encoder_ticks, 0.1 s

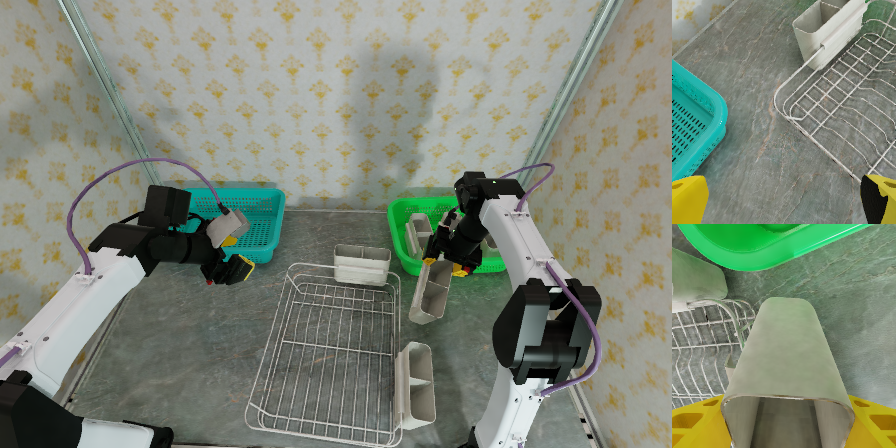R joints 0 109 108 -83 -12 18, 377 -268 188, 9 21 -97, -28 -93 -22, 51. L joints -5 80 77 -48 28 35, 346 178 256, 48 -53 -69, -78 -62 -6, 76. Camera -100 -41 810, 70 2 -72, 3 -100 0
2048,3293,3274,1107,1917,2252,51,1995,2961,2919,1505,2362,2444,76

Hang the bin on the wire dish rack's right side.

2050,3276,3212,1136,1933,2200,11,2021,3000,2960,1435,2422,2487,77
